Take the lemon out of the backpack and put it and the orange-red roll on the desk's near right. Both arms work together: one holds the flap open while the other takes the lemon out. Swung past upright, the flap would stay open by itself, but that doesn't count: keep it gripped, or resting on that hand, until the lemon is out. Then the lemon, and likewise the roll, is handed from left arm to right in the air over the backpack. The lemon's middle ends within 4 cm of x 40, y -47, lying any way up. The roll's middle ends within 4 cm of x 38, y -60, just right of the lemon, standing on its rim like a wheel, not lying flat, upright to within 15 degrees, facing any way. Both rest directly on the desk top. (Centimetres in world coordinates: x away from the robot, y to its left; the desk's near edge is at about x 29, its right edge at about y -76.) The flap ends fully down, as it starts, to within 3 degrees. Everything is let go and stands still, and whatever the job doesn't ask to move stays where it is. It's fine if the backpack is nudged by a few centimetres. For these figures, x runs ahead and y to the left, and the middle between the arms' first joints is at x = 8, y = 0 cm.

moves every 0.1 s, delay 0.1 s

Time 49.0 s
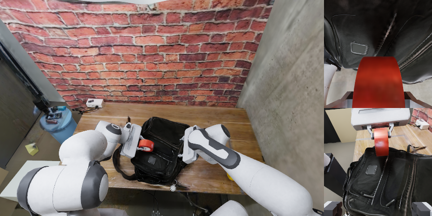C550 R527714353435576507515504599078e586622246 L478725362584553492513495599040e438619277

R483498504502494503500 L530497480496495496500
R487500505502495502500 L525497481496496497500
R489500505502496502500 L521497483497496497500
R490500505501496501500 L520496484497496497500
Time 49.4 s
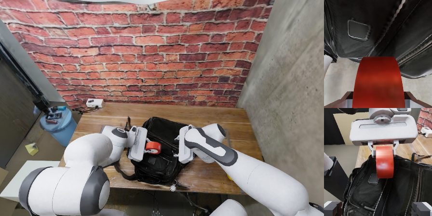C550 R520712352432573504509503600078e587622249 L488725359588547494508497600040e440618275

R491500505501497501500 L518497485497497498500
R492500505501497501500 L516497485497498498500
R494501505501497501500 L513497486498498499500
R495501505 L512497487498498499500
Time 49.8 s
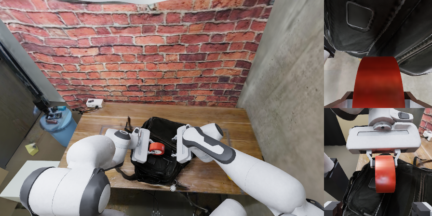C550 R517712352430571503506502600078e586621251 L493725357590544496505498600040e441618274

R495501505501498500500 L511498487
R495501505501498501500 L511498487498498499500
R496501505 L510498487
R498501505 L507498488
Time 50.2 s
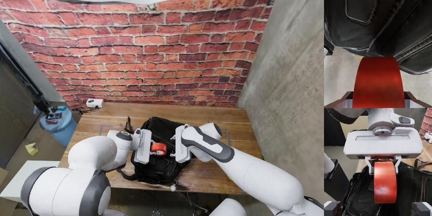C550 R515711352429571502505501600078e586621252 L496725356590543497503499600040e441618274

R500501505 L505498489
R501501505 L503497490
R501501505 L502497490
R501502504 L502497490
